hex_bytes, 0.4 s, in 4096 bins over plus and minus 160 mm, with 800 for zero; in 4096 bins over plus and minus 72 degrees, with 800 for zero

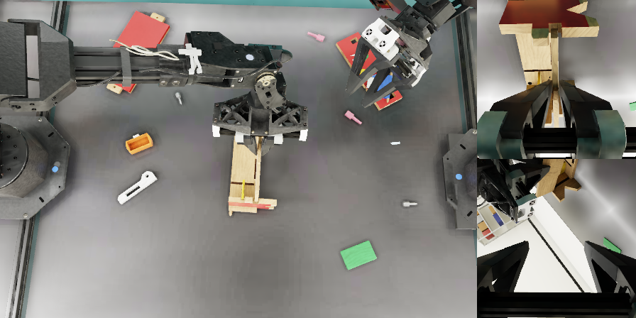R 190 633 275, -65 50 -57, 60 80 1, 60. L 28 719 206, 1 97 -25, 100 -2 -6, 6. Camera 812, -1 97 25, 100 1 0

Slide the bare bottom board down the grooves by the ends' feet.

8008008008008008000008217FE881800800800FFF
